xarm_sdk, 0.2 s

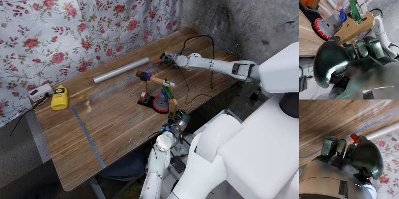R 718 -179 74, 60 53 -60, -65 76 2, 14, tips 44 -144 240, 43 -167 239, 37 -138 147, 59 -137 142, 72 -143 123. L 310 42 107, 93 -29 -24, -30 -95 1, 12, tips -29 159 228, -29 182 227, -9 153 138, 12 156 132, 27 165 118. Camera -57 482 1002, 47 -35 -81, -59 -80 0
right.set_servo_cartesian([718.0, -178.9, 74.5, 178.4, 53.0, -140.5])
right.set_gripper_position(124)
right.move_thumb(44.1, -144.1, 240.2)
right.move_index(43.3, -167.1, 239.5)
right.move_middle(36.8, -137.6, 146.5)
right.move_ring(59.1, -137.0, 141.9)
right.move_little(72.5, -143.1, 123.0)
left.set_servo_cartesian([310.4, 42.3, 107.2, 178.5, -76.2, -15.8])
left.set_gripper_position(108)
left.move_thumb(-29.5, 159.2, 227.5)
left.move_index(-28.7, 182.5, 226.5)
left.move_middle(-9.2, 153.0, 137.5)
left.move_ring(12.3, 155.6, 131.7)
left.move_little(26.6, 165.2, 118.3)

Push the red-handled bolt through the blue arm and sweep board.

right.set_servo_cartesian([720.0, -177.7, 82.8, 178.4, 53.3, -140.4])
right.set_gripper_position(0)
left.set_servo_cartesian([310.4, 42.3, 107.2, 178.4, -76.3, -15.8])
left.set_gripper_position(0)
left.move_thumb(-29.5, 159.1, 227.6)
left.move_index(-28.7, 182.3, 226.5)
left.move_ring(12.3, 155.7, 131.5)
